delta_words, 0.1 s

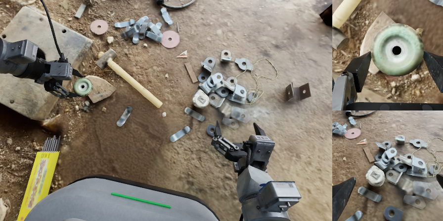R 190 491 58, 5 58 81, 100 0 -6, 101. L -292 586 191, 34 94 0, 0 0 -100, 67. Camera 708, 0 98 18, 100 0 0

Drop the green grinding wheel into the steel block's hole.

L left 35 up 1 away 19 ccw 1 close 23
